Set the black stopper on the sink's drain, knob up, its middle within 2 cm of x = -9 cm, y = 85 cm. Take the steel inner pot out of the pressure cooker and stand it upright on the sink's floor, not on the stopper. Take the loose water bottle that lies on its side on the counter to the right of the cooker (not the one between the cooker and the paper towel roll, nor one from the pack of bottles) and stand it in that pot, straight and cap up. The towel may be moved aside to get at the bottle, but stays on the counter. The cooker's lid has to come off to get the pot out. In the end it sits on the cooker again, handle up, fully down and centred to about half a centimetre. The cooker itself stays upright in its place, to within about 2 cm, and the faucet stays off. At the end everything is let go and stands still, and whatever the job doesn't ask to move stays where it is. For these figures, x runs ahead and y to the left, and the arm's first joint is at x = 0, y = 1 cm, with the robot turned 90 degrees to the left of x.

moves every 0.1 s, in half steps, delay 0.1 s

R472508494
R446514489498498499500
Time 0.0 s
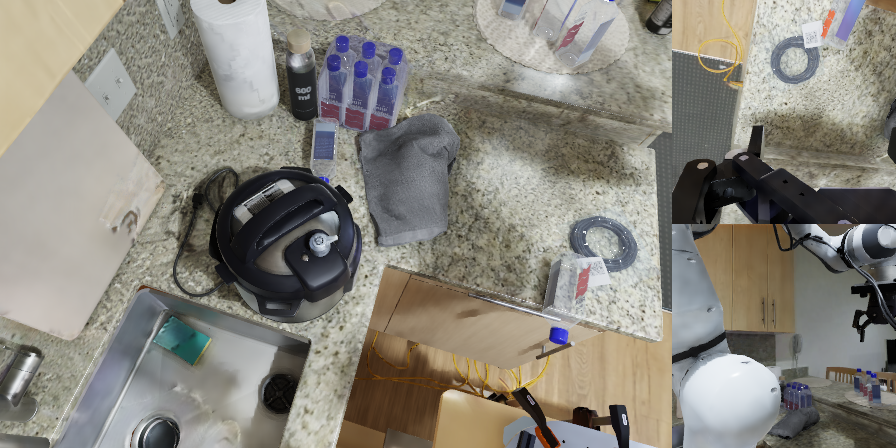C563 R662597323489598514401489506088e617530204

R390526480497498498495
R347534471496500495495
R318538464498500493494
R310540458499500492500
R312542454500500493495
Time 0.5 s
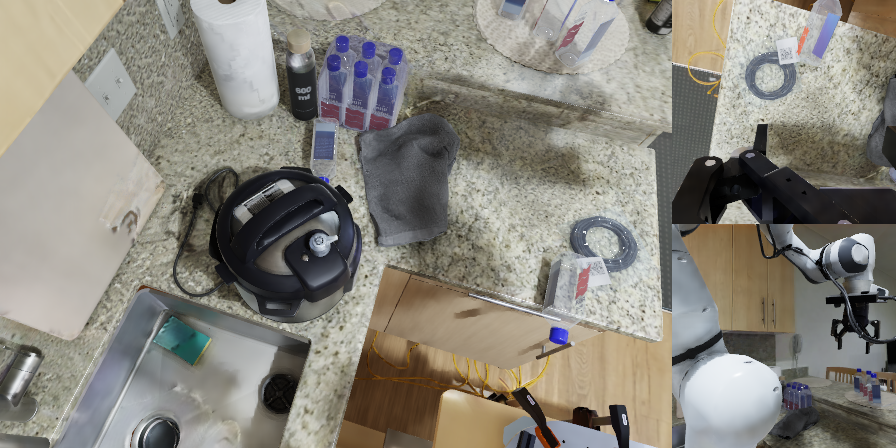C563 R636604320491599508400491503081e614532198

R318542454501502496500
R322544454501502496494
R322546457501502496500
R323546460499502494493
R323546460
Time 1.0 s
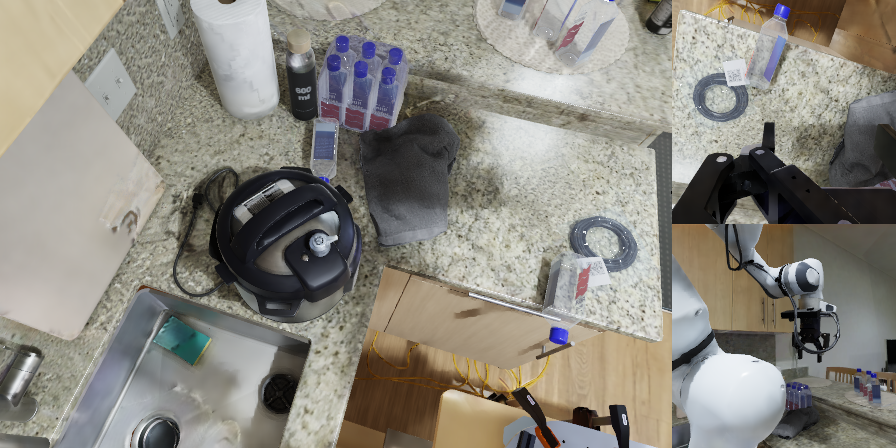C563 R604611313495600505400495501073e610534189

R323546463498502496495
R325544464498502496500
R328546464498498496495
R328550466497496498500
R329552465496494499495
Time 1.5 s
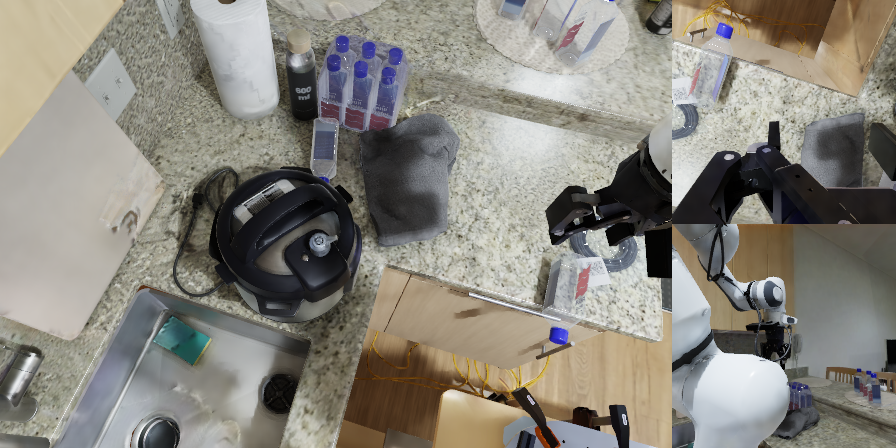C563 R571620305499600503400499498066e609535189

R329552465496492499500
R329550462494490501494
R329552462494488501500
R330552458494484501493
R334554456496482502500
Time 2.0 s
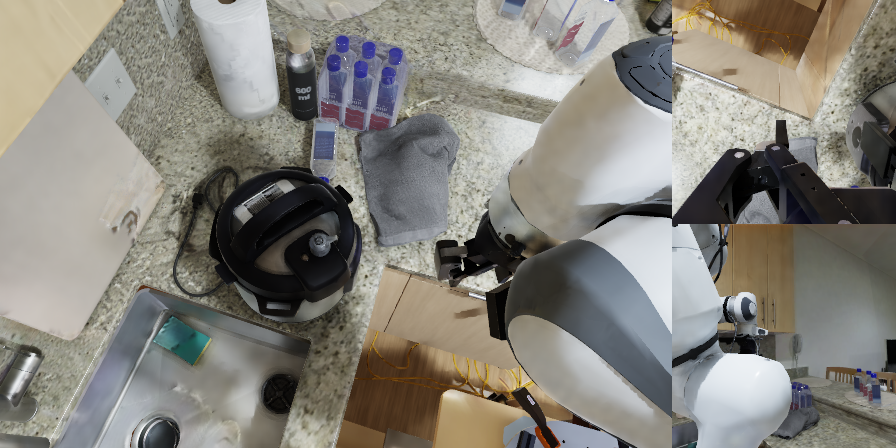C563 R538632294501600502401501488057e605532199

R338556453496480502495
R343558453497478500500
R344558451497476500495
R342560447496476502500
R341560446495474504495
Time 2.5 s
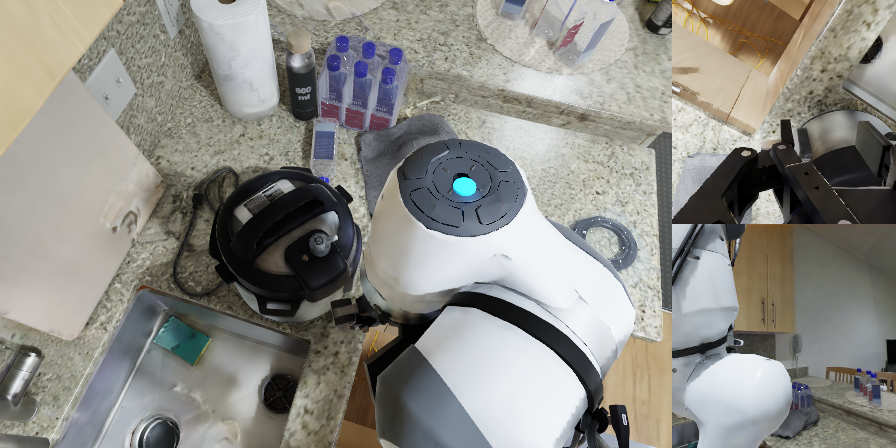C563 R514641284501600502403502474050e600531213

R338560446495474504500
R336562445492476504495
R333564443492476504500
R346562449490480503500
R362558457492482501500
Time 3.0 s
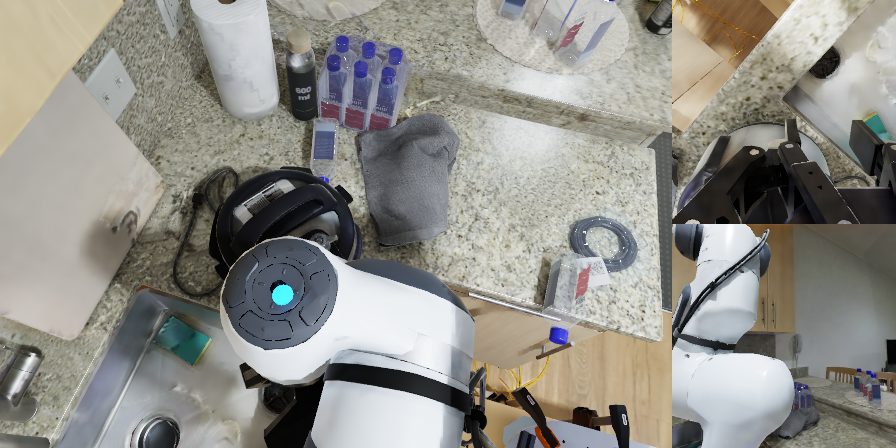C563 R488651272501600503410502456043e593535239

R398546473493488500500
R427532488497492498500
R459516502
R478504509
R492496511
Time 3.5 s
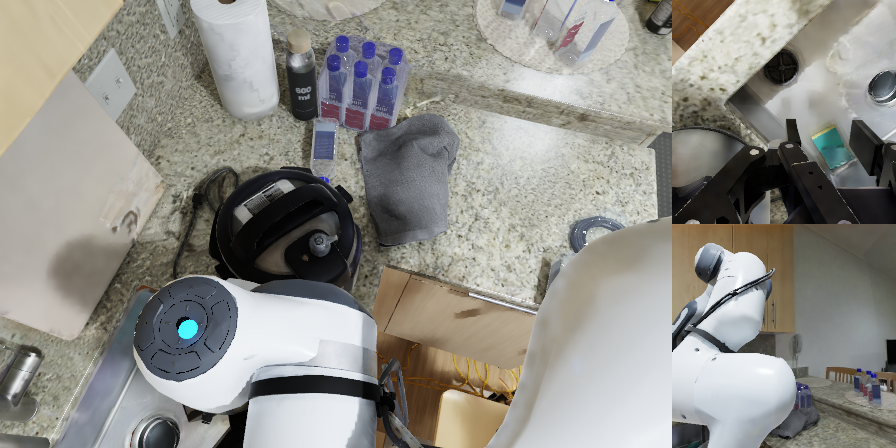C563 R471659266498600498414498448043e582545253

R498494513504504495500
R500494513504504495500
R502496511504504495500
R501498508
R499498504
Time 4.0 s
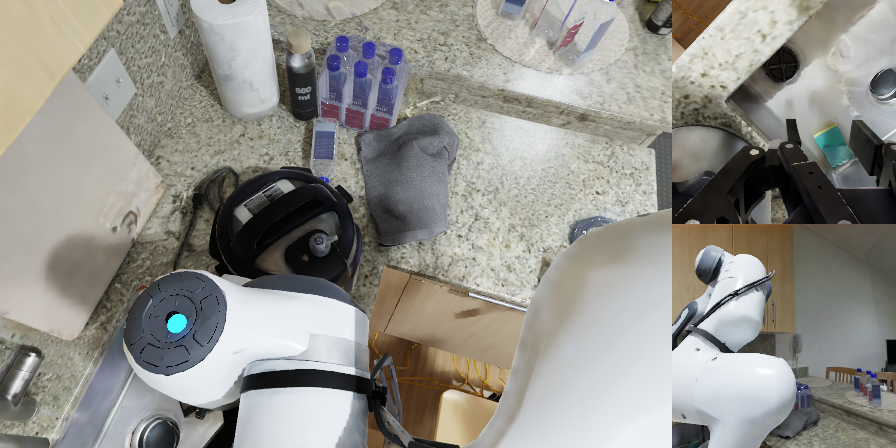C563 R471659267499600499414499449043e582546254

hold
hold
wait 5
R498504499e498504503
R487516498500502500500e490516517
R474534495500506497500e474538535
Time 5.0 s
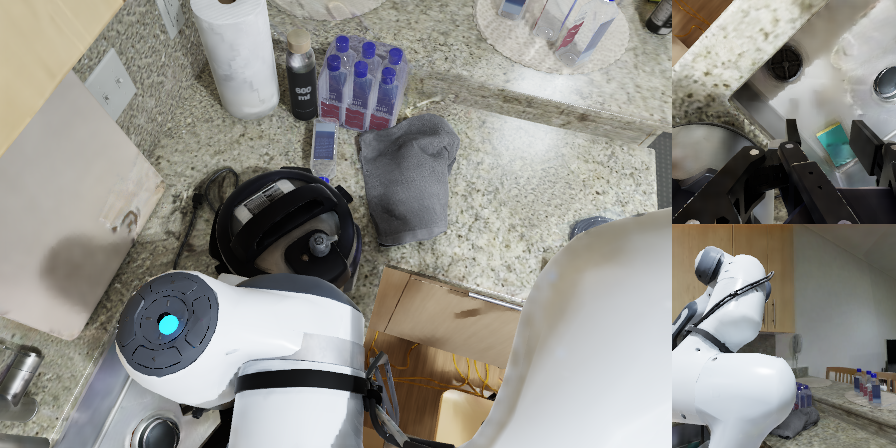C563 R471659268500600500413501450043e580548255

R456556492498510496500e457566558
R438582489495516496500e440596577
R424606491494524495500e429628589
R419632495494530495500e421658593
R417656501494538495500e417684588
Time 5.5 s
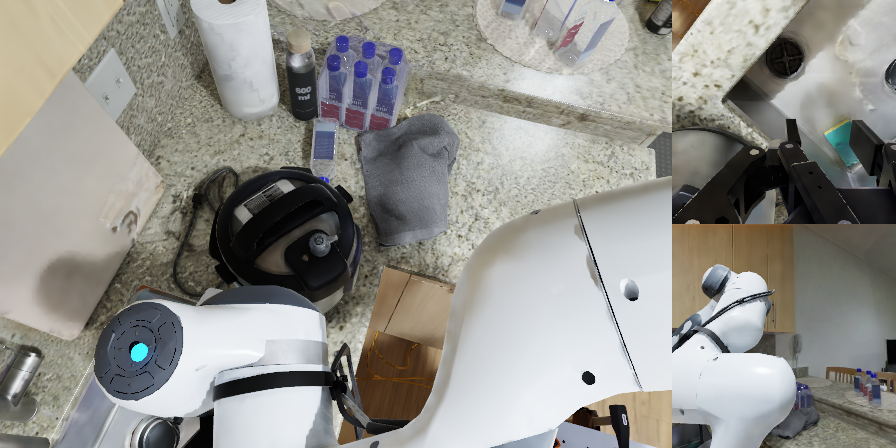C563 R463673268505600504409506459043e572561263

R425678504495544494500e419704575
R437696508496550495500e425716557
R454704508498554493500e436718535
R472706507500554493500e448710516
R486694505503552492500e460694500
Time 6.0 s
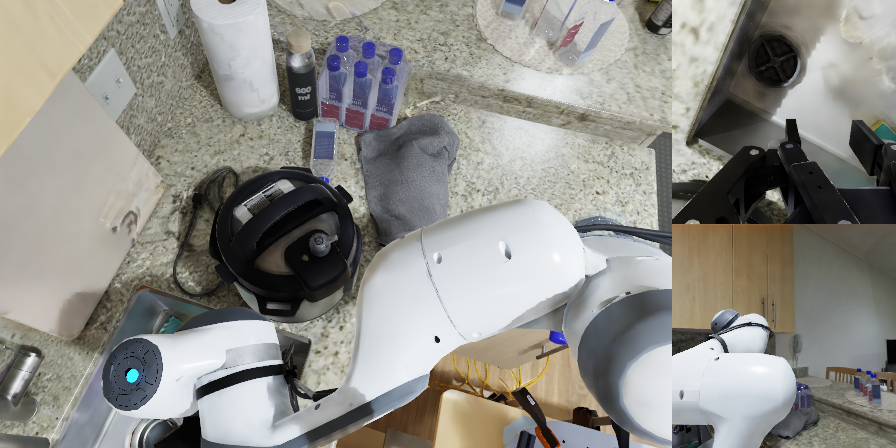C563 R457705272511599507402512483043e560590273

R499670502503546492500e471668488
R502634497502540494500e480634483
R498586493500528497500e488592483
R488536493497518500500e492550487
R482500491496510502500
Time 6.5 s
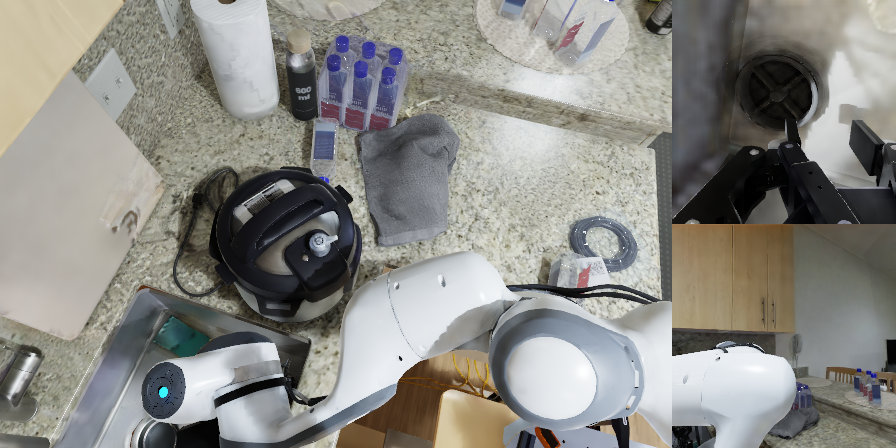C563 R461736273519598509402518508043e556616272

R479480492496504502500
R480476490
R483478490
R485484486
R491486488
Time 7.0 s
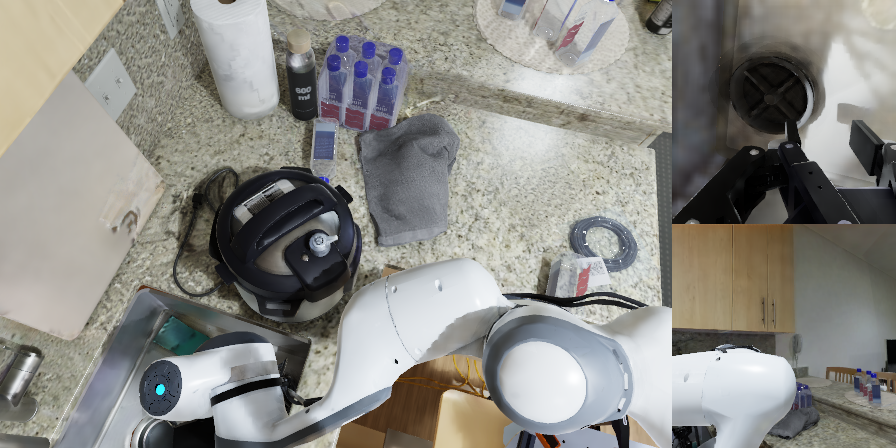C563 R459736274519598508402518511043e555619271

R496492492
R499496494
hold
hold
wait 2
R503510500
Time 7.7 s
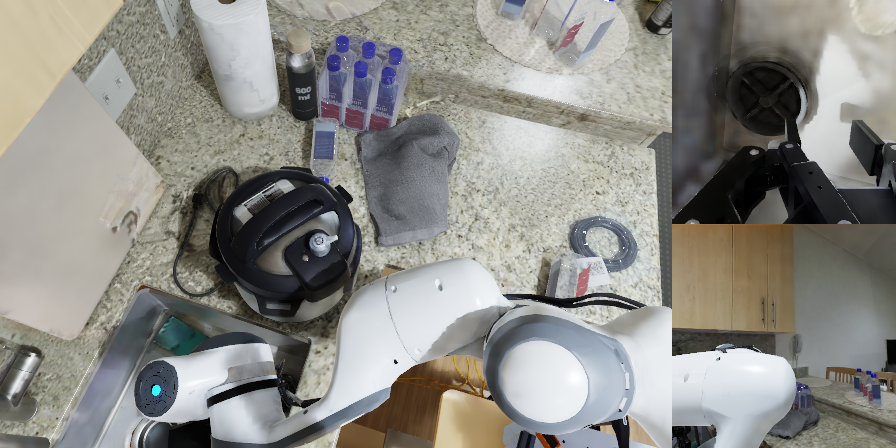C563 R458735272519598507402518511043e555619271

R506520502
R508540503
R511558506
R510568510500500503500e489520482
R504570511e485520476
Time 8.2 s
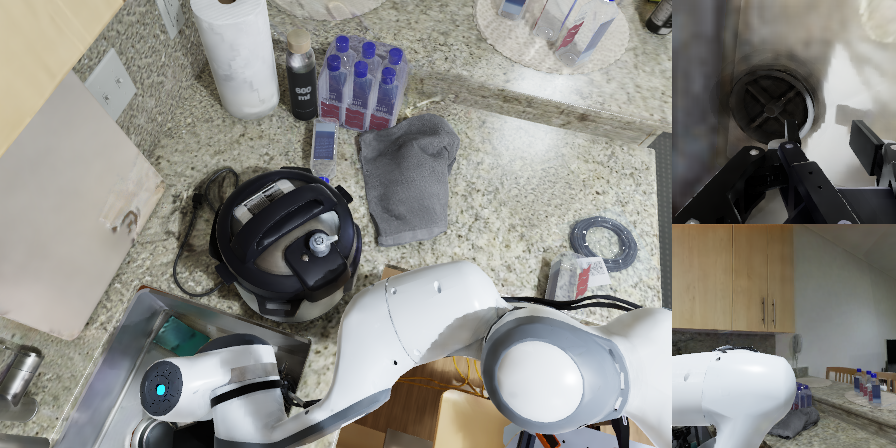C563 R460739272520598506403519512043e555621271

R498562513
R492546511505498504500
R487536510
R487532508
R487526508501498506500e482500477
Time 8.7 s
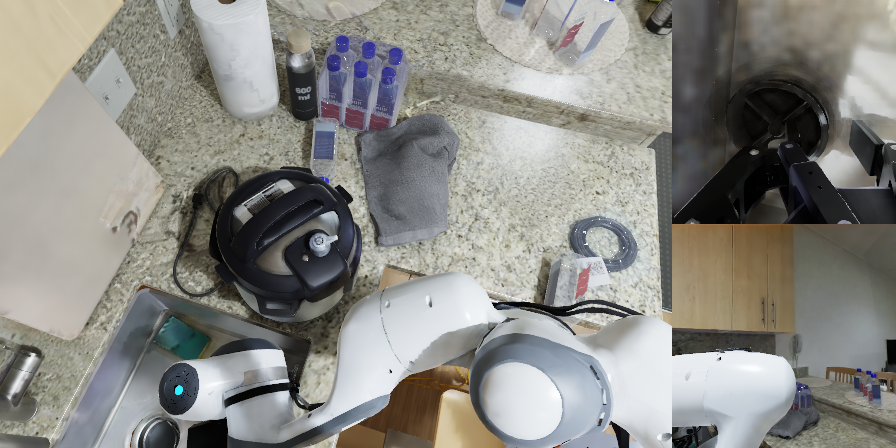C563 R463748272521598506403520513043e554624269

R487522508501498506500e481494478
R486514512504496505500
R488512513506496505500
R488512513505496506500
R488512513505496506500
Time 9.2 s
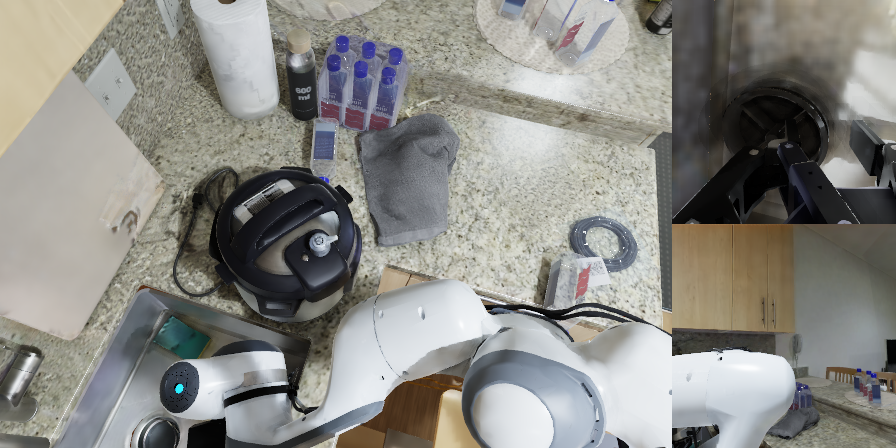C563 R462750272521598504403521513043e552624266

R488512513505496506500
R488512513505496506500
R488510513505496506460
R488510513504496508460
R485512514504496508460
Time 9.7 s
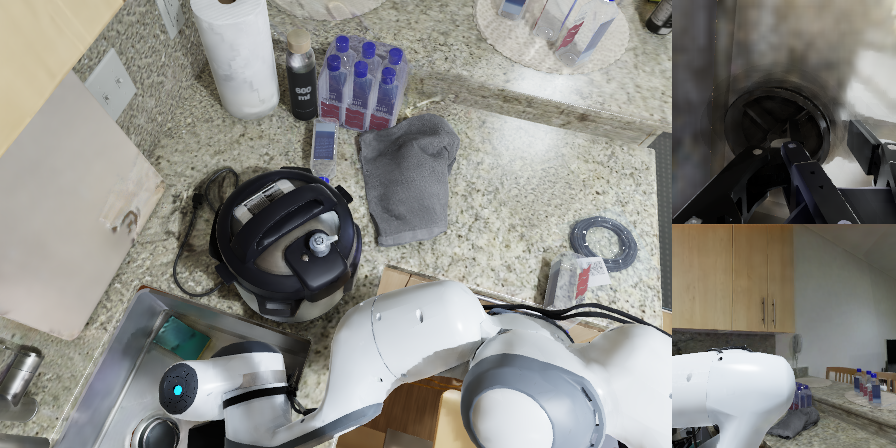C563 R462749272521598505403521513029e552623266

R489516512502496507471
R495508506503498502481
R494500501502500501491e492494491
R496500499502500501493e493492492
R497500500502500501493
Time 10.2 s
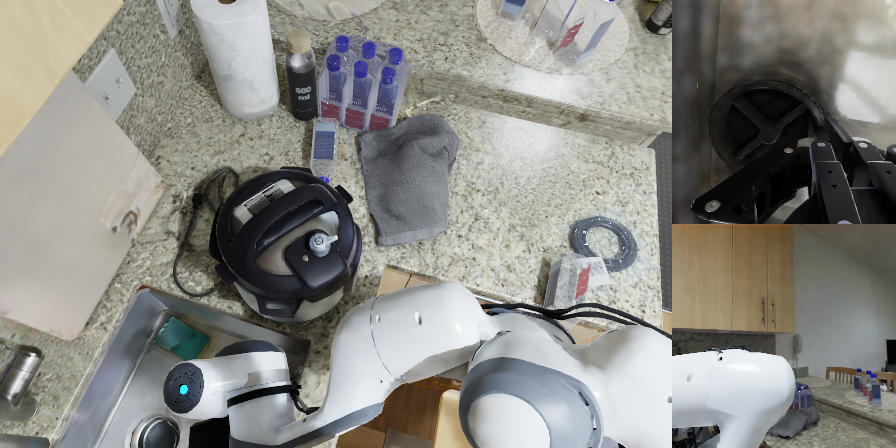C563 R461751273519598507402518512007e551623266

R498500499500500500493
hold
hold
hold
hold
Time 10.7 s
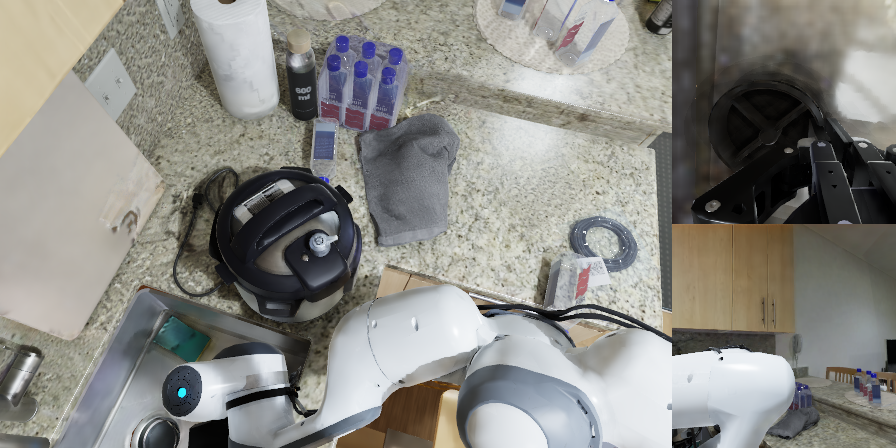C563 R461751273519598507402518511007e551623265

R498488499
R498476499
R500448500
R506422499
R510392497
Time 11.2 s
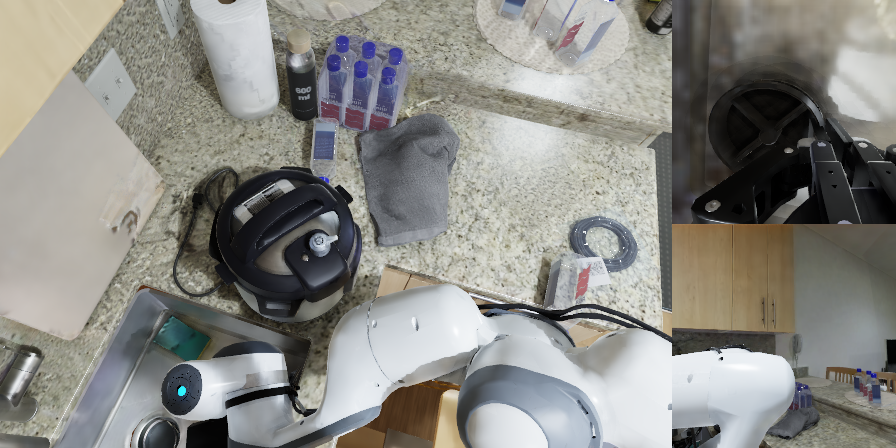C563 R459749274517598508402516511007e551620265

R516370495
R526356492496502495493
R536348492498502493493
R543348490499502492493e538374533
R546348489500504490493
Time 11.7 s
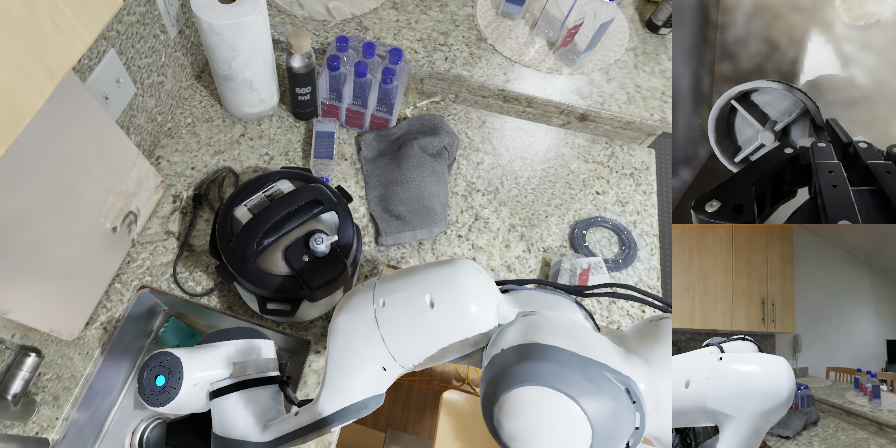C563 R455731275514599507401513510007e552609268

R547362488501504488493
R547374488501502488493
R547404488500502490493
R547428488500502490493
R544454488500504490493
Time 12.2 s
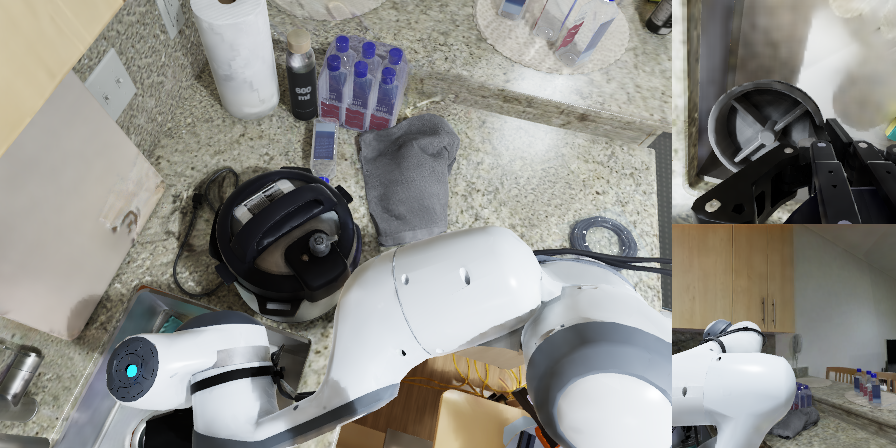C563 R455711275514599507401513510007e556595270

R541470488500504490493
R538476489499504492493
R536478489499504492493
R534476491499504492493
R528476493500504493493
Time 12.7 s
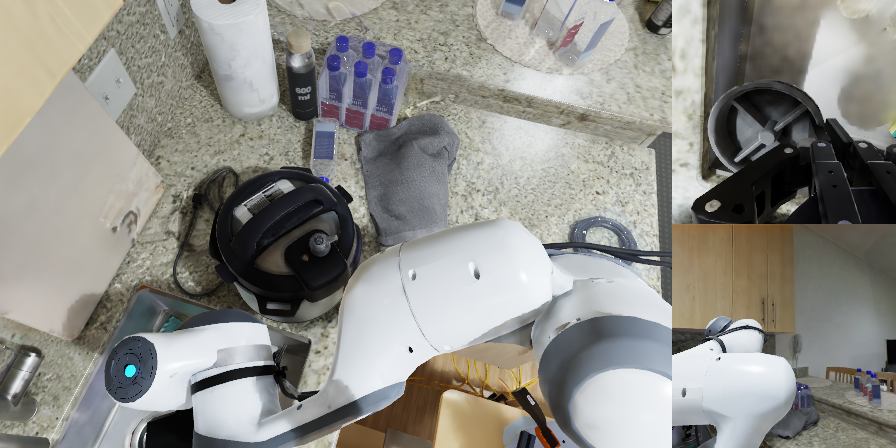C563 R458708274516598507402515510007e557592271

R519482494
R511490496
R504498498
hold
R497504500
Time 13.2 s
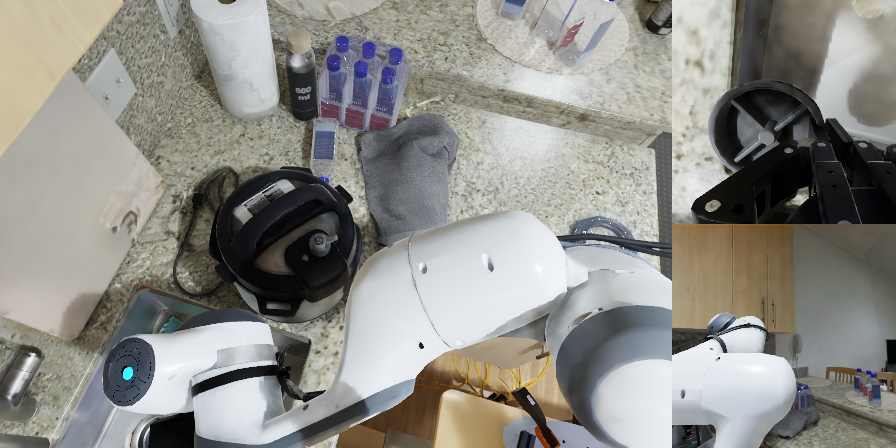C563 R461705273519598507402518512007e558590272

R496504502
R496504502
R496504502
R496504502
R496504502
R496504502
R496504502
R496504502e499504502
R494506501499496502493e499506502
R490508500498494503493e497508500
R487510498495488504493e497510500
R482514497494482505493e496514499
R476516495491474506493e494516498
R470518493491470506493e491518498
R467522490490466507493e490522497
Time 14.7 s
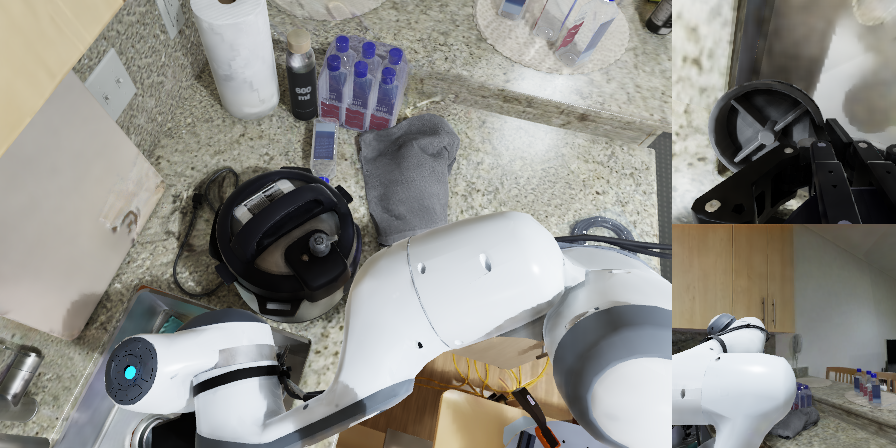C563 R460707273518598506402518503007e558591272

R461524488488462509493e488524493
R458526486490458510493e486526492
R456528485490454510493e484526491
R455530484489450512493e484528491
R452530484489446512493e483530490
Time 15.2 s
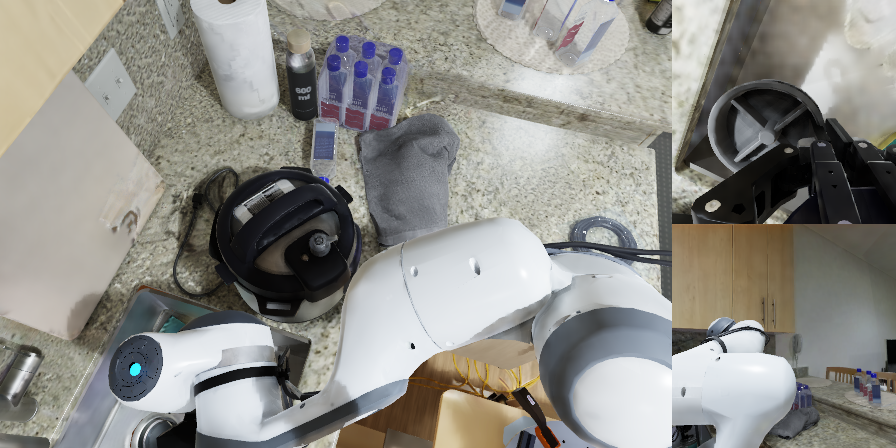C563 R456710271513599503403514482007e557594272

R451532486490444513493e483532490
R449534484489442514493e483534490
R448534483491438516493e482536487
R448536483491436516493e482536487
R448536483492434517493e481538486
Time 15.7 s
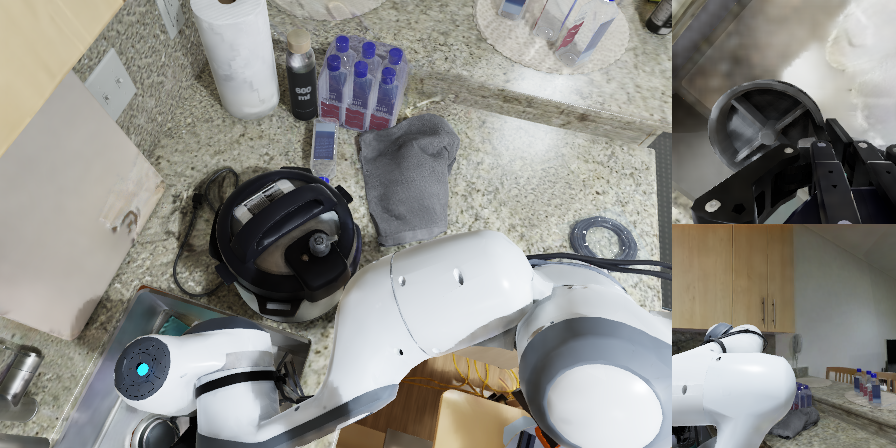C563 R450715268506600500414505450007e555599271

R446536482494432518493e482540484
R446538482496430519493e482540484
R446538482497428520493e482542481
R446538482500428520493e482544481
R445538484502426521493e483544480
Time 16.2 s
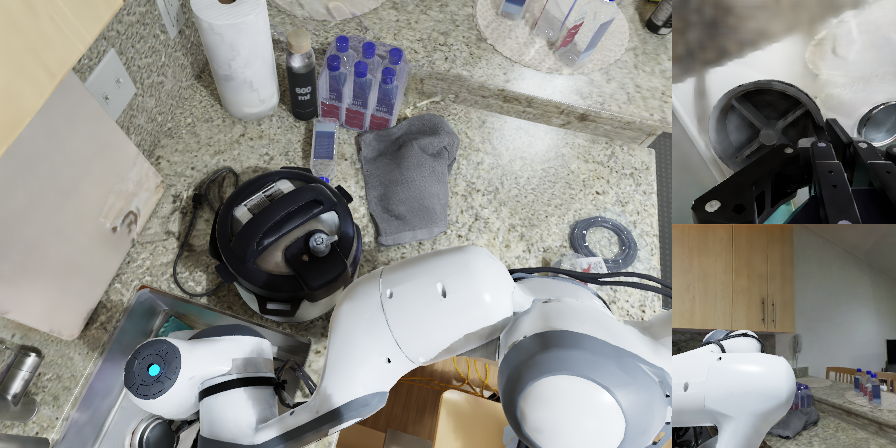C563 R442721265497600497441495419007e553605269

R446538485503426522493e483546480
R446538485505424524493e484546478
R448540486506424525493e484546478
R449538484509424524493e485546476
R449538484511424526493e485546476
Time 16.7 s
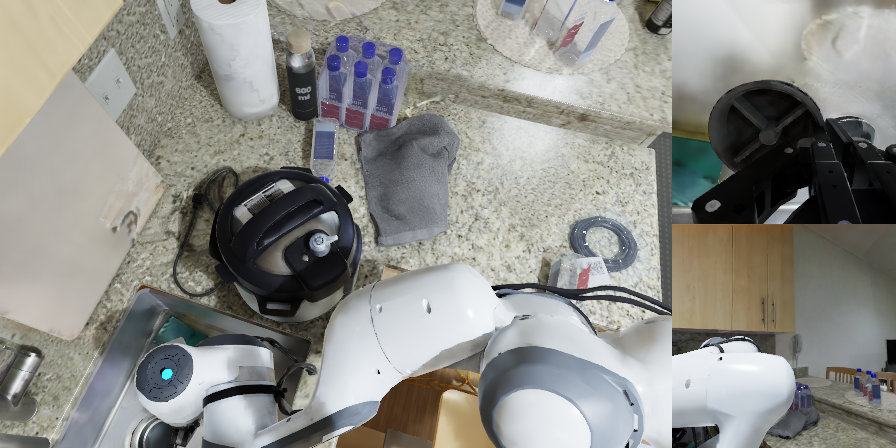C563 R435728262487599494483492402007e551611267

R451536486514424525493e486546475
R451536486514426525493e486546475
R452536487515426526493e488546473
R455534486518426526493e489546474
R457534488520428527493e489546474
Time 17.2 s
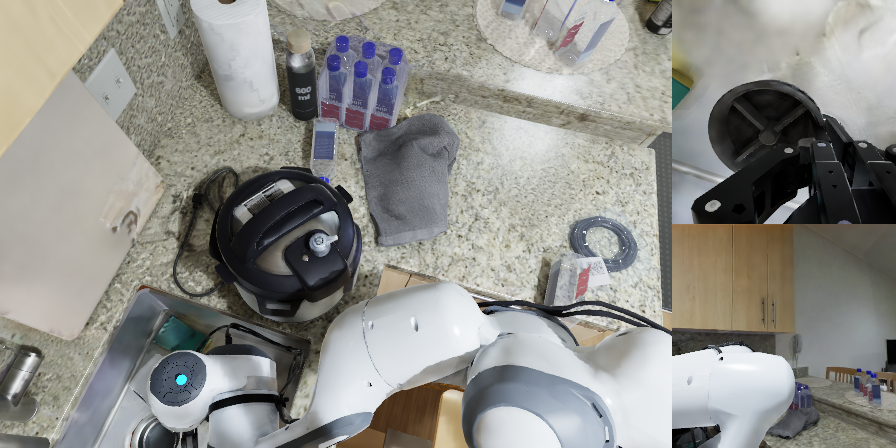C563 R429734259477597492528499404007e549618264

R458532489522428527493e492546474
R460532490522430527493e492544474
R463530490524432528493e492544474
R464530491525434526493e493544472
R466528489525436526493e495542474
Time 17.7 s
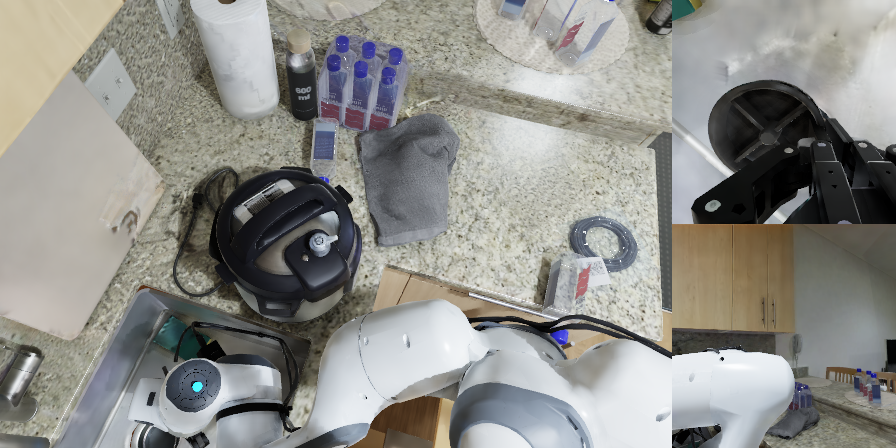C563 R424740257466594491567517428007e549626261

R468526489526438525493e495542474
R470524490526440525493e495540474
R472522491526442525493e495538474
R473522492528446523493e496538475
R474520491528448523493e496536475
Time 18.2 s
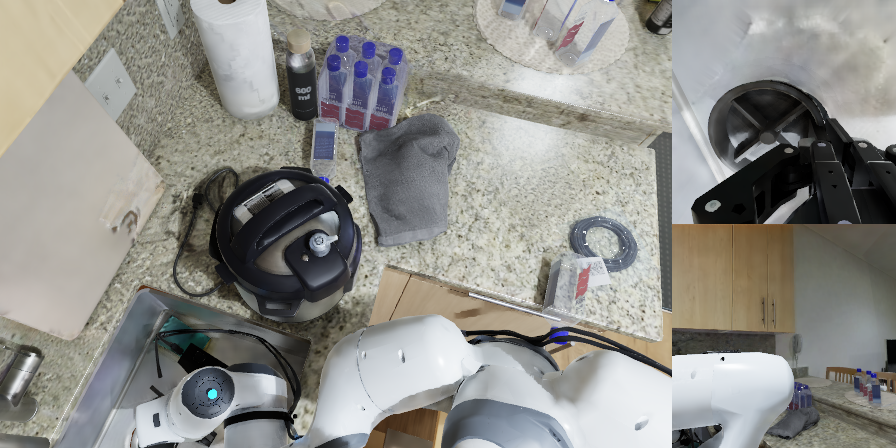C563 R421744255459591491584533456007e548631258

R477518490526450522493e498534476
R479516492526454522493e498534476
R480514493524458521493e500532477
R482514494524462518493e500530477
R482512494522464517493e498528479
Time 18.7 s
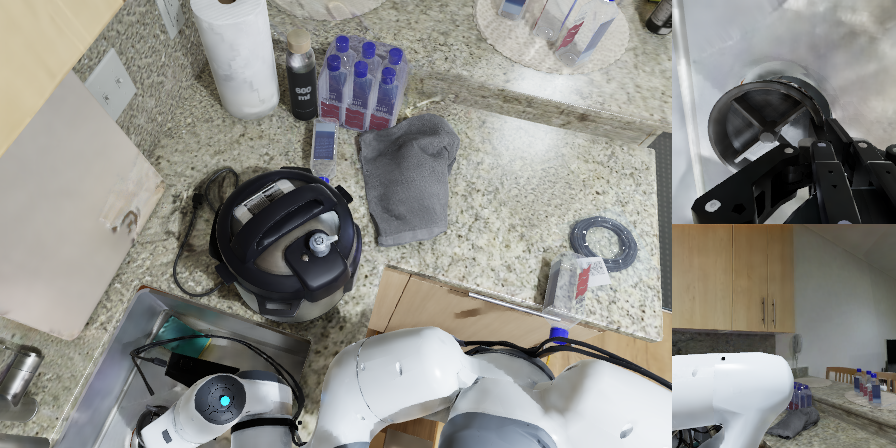C563 R419748254453588490588546488007e548635255

R482510494521468516493e498526479
R485508494518470516493e500524480
R486508495516474515493e500522483
R488506496515480514493e499518484
R488504496512484511493e501516486
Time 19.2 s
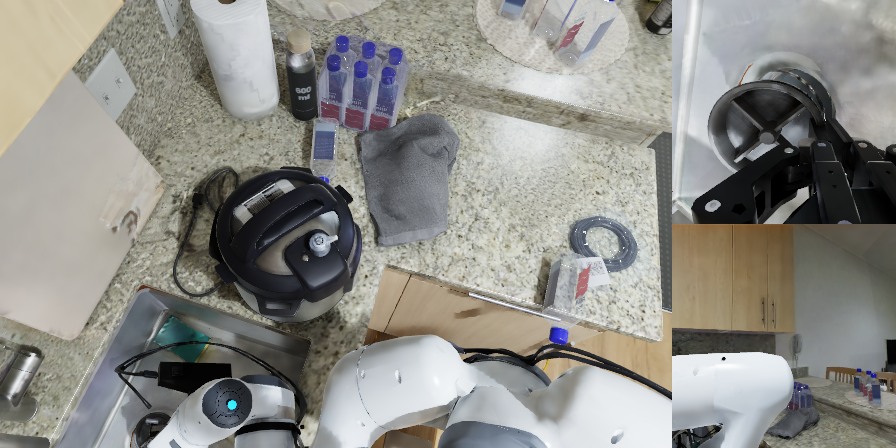C563 R418749253449586490586551507007e548638254

R488502496508488509493e500514487
R488500496507492508493e498512489
R491500496505494506493
R491500496504496508493
R491500496502496507493
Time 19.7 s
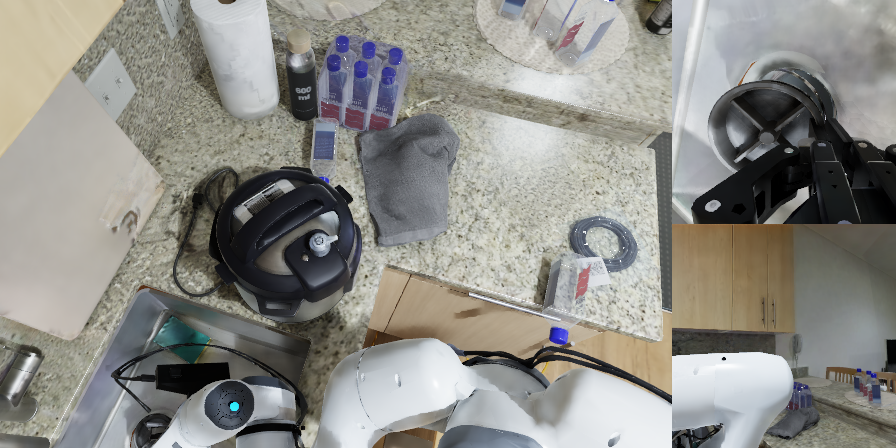C563 R418750253449585491585552511007e548639253

R492500497504496505493
R497502498
hold
hold
hold
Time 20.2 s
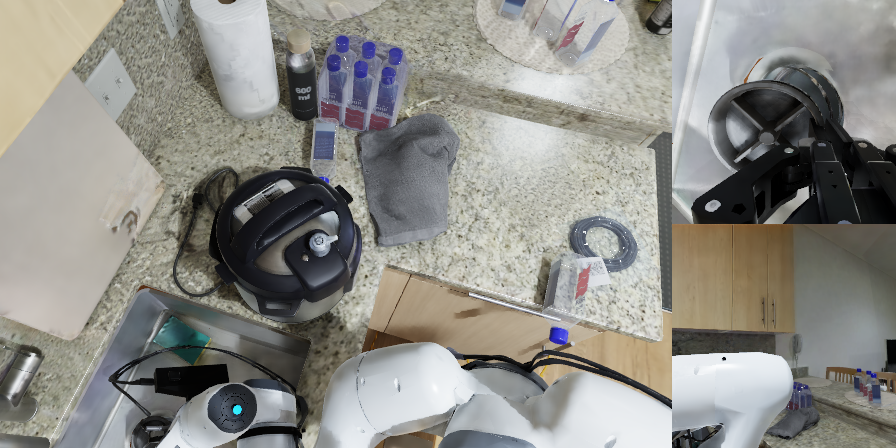C563 R417750252446584491583554514007e548640252

hold
R502498501500500500527
R502500501500500500527
R500500500500500500525
R503500500498500499516
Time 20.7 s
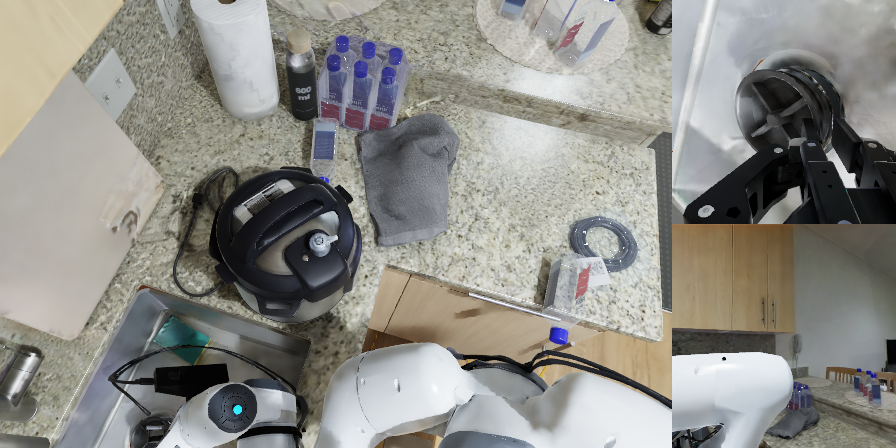C563 R417750252446584491583555514023e548640252

R503500500498500499506
hold
hold
hold
hold
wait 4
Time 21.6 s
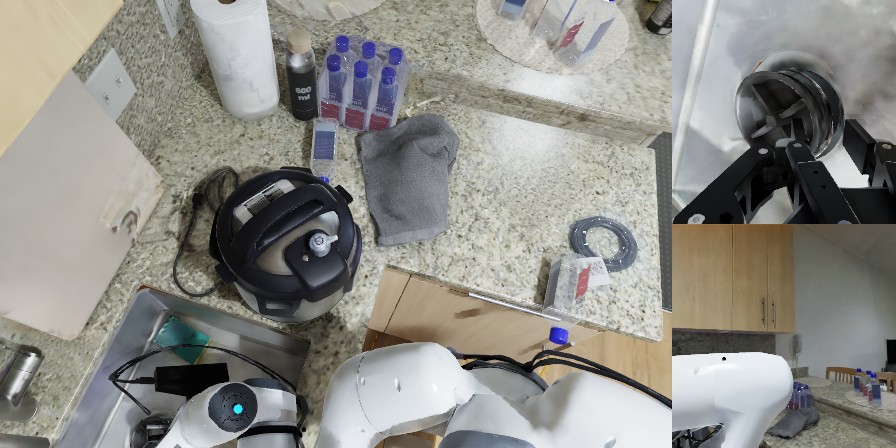C563 R417750253446584491583555514034e548640252

R501500496
R501500496
hold
hold
hold
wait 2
